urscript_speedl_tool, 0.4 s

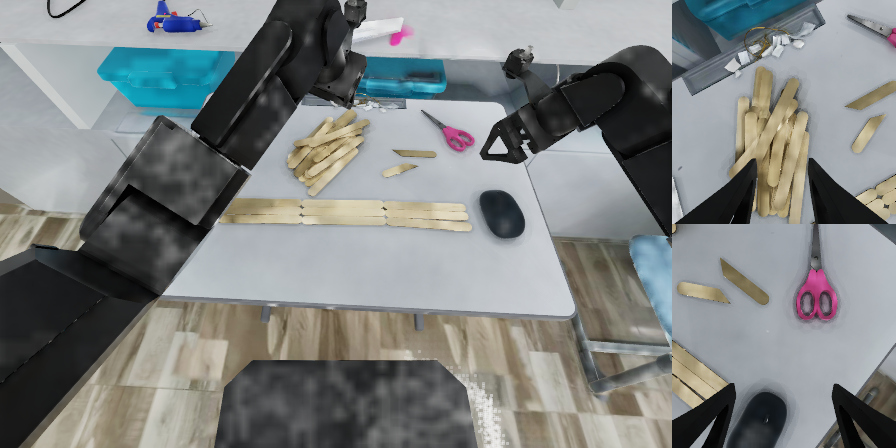R 282 366 370, -24 91 34, 82 0 57, 76. L 7 338 450, 22 90 37, 86 0 -52, 40. Base. Camera 461, 0 86 50, 100 0 0

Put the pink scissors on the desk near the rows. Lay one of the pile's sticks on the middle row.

speedl(in_tool([0.000, 0.000, 0.000, 0.00, 0.00, 0.00]), a=5) # right
rq_move(63) # right
speedl(in_tool([0.000, 0.000, 0.000, 0.00, 0.00, 0.00]), a=5) # left
rq_move(154) # left
set_base([0.051, -0.003, 0.000])
